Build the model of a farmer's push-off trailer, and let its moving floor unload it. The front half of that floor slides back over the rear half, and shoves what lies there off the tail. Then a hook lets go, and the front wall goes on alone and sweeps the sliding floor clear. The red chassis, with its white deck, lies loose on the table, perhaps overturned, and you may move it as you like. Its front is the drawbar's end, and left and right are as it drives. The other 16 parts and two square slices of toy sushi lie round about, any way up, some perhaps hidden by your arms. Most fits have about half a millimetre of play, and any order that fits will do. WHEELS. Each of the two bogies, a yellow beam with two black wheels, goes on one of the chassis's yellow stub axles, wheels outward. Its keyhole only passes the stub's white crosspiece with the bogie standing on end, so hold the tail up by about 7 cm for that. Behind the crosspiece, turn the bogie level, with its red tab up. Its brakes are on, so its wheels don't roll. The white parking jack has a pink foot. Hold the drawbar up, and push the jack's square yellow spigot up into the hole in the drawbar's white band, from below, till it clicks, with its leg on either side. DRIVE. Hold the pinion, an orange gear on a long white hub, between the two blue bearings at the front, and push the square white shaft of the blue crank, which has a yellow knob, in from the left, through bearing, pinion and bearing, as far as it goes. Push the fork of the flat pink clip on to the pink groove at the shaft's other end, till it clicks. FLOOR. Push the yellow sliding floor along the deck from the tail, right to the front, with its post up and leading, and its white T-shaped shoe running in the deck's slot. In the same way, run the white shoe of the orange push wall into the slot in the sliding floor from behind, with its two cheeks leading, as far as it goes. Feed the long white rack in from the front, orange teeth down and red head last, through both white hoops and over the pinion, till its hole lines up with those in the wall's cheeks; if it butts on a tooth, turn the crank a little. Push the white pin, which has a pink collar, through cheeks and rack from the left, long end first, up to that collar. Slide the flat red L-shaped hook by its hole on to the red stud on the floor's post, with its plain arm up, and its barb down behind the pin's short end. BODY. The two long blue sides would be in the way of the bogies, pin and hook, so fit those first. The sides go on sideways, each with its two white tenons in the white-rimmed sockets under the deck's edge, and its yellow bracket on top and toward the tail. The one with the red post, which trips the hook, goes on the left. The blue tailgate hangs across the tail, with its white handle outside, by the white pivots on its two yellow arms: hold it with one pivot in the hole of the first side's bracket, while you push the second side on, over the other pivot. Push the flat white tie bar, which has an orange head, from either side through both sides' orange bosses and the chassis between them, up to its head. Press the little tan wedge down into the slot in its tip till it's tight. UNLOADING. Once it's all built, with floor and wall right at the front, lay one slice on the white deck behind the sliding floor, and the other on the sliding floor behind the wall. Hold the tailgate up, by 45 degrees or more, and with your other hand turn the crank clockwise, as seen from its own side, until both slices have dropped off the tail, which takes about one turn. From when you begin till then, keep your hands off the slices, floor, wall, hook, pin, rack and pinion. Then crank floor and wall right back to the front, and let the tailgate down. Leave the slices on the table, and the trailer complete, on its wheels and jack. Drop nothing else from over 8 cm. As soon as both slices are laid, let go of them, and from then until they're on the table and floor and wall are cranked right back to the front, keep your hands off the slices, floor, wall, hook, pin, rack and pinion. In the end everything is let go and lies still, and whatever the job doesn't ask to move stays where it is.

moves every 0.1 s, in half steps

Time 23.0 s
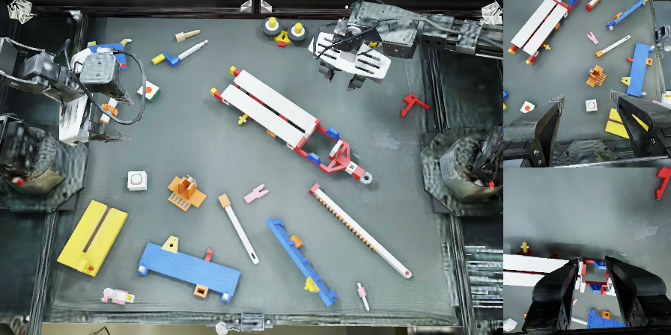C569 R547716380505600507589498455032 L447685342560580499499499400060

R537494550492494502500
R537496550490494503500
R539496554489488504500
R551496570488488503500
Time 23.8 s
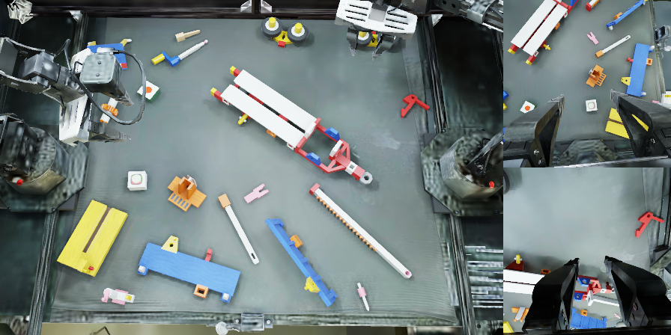C569 R560715396502600495595496469032 L447685342560580499499499400060

R532500558493496504500
R533504555492494502500
R534506561490488503500
R545508576487488505500
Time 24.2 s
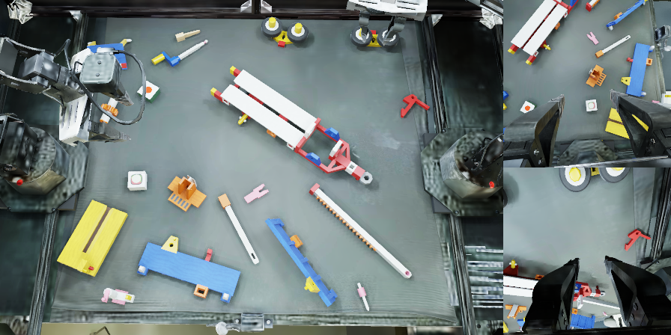C569 R567716407501599488597496477032 L447685342560580499499499400060

R535504558493496504500
R534506557493494504500
R534510561490488503500
R547512575489488504500
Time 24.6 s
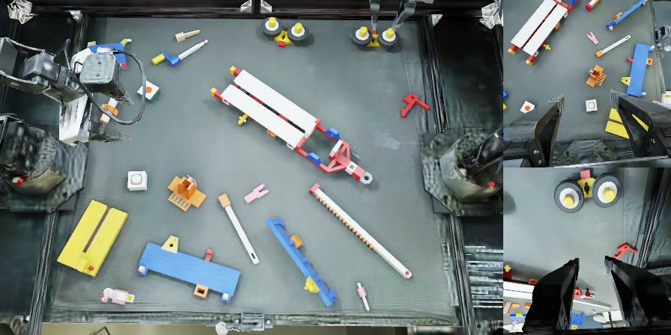C569 R574718416501598482599496484032 L447685342560580499499499400060

R536508556493494504500
R534510557493494504500
R533514555491490505500
R537516557491492505500
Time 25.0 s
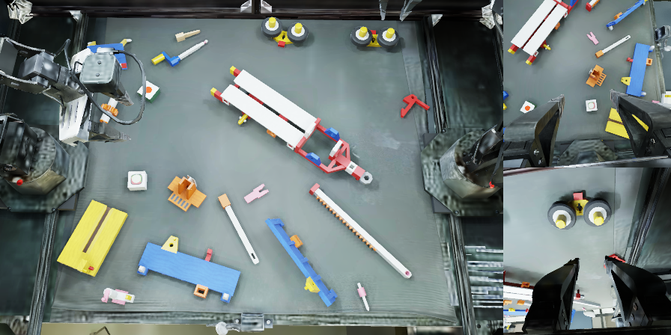C569 R580720424500597476599497490032 L447685342560580499499499400060

R529510541495498503500
R520514530497498502500
R514520527498496504500
R514522527
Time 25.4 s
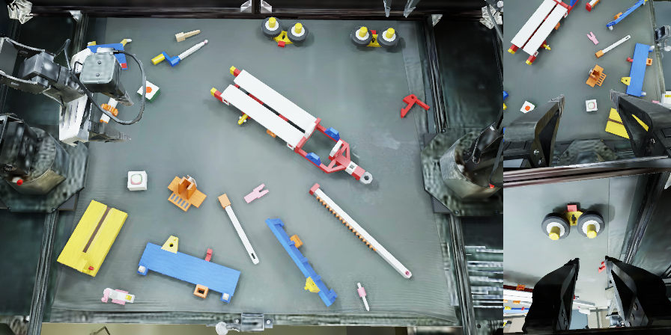C569 R583723428500596472600498493032 L447685342560580499499499400060

R514518524499498503500
R510516520
R506514515
R504514511
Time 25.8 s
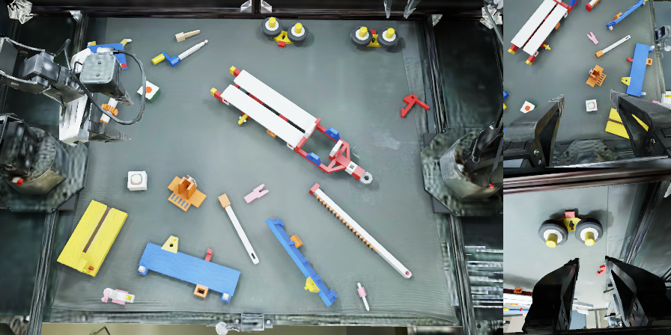C569 R584726430500596472600498493032 L447685342560580499499499400060

R505516509
R505516504
R505518501
R505516501
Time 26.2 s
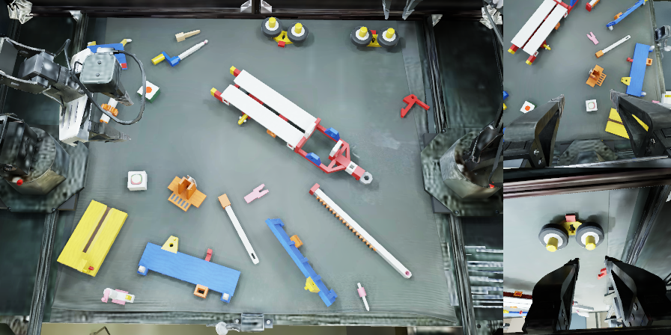C569 R584728430500596473600498493032 L447685342560580499499499400060

R505510501
R505506501
R507506503
R505506501
